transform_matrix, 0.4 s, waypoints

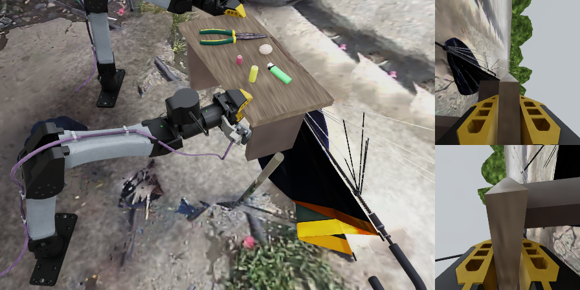R 535 30 270, 85 53 -6, -8 1 -100, 22. L 511 364 278, 85 -51 -9, 10 -1 99, 22. Camera 516 -458 843, -7 52 -85, 100 7 -4
right matrix: 0.527 -0.082 0.846 0.535 -0.848 0.015 0.530 0.030 -0.056 -0.997 -0.062 0.270; gripper: 0.022
left matrix: 0.509 0.099 0.855 0.511 0.860 -0.014 -0.510 0.364 -0.039 0.995 -0.092 0.278; gripper: 0.022

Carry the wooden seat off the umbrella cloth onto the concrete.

right matrix: 0.419 -0.071 0.905 0.398 -0.906 0.035 0.422 0.009 -0.062 -0.997 -0.050 0.270; gripper: 0.000
left matrix: 0.612 0.071 0.787 0.415 0.791 -0.044 -0.611 0.344 -0.009 0.997 -0.083 0.284; gripper: 0.000
